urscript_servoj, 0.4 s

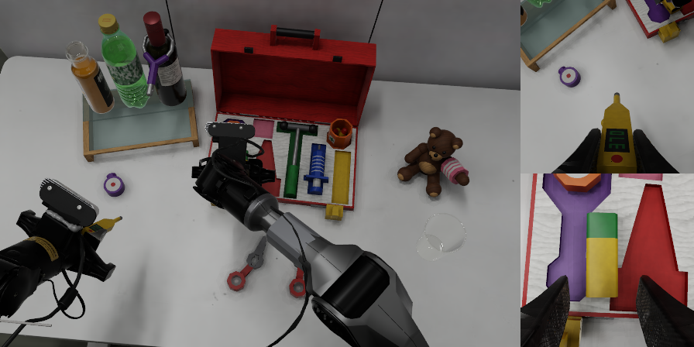R joints 50 139 -117 -28 59 58, 417 63 72, 50 0 -87, 4 -100 2, 44. L joints -16 48 -39 1 47 13, 225 250 223, 56 -14 -82, -43 -90 -13, 20. Camera 4 -22 954, 42 4 -91, 10 -99 0
servoj([0.8691, 2.4251, -2.0423, -0.4818, 1.0334, 1.0172]) # right
rq_move(143) # right
servoj([-0.2844, 0.8440, -0.6774, 0.0205, 0.8134, 0.2333]) # left
rq_move(205) # left

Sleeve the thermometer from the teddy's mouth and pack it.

servoj([0.8487, 2.4857, -2.0779, -0.4730, 1.0056, 1.0177]) # right
rq_move(141) # right
servoj([-0.2818, 0.8440, -0.6832, 0.0205, 0.8135, 0.2370]) # left
rq_move(255) # left
